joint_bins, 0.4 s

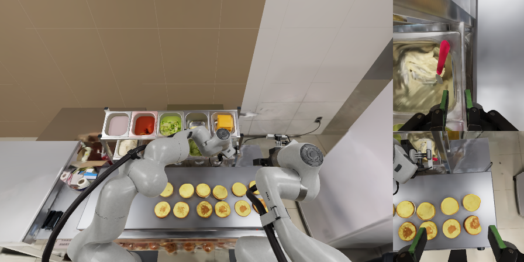R joints -4 -64 -8 -160 -2 125 -5, 346 -368 397, 49 1 -87, -2 -100 -2, 90. L joints -26 42 -21 -86 35 138 30, 592 -197 133, 31 -6 -95, -95 1 -32, 29. Camera -124 -35 1116, 69 -1 -72, -1 -100 0

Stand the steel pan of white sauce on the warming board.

128 128 128 128 128 128 128 253 127 134 130 132 129 131 129 80
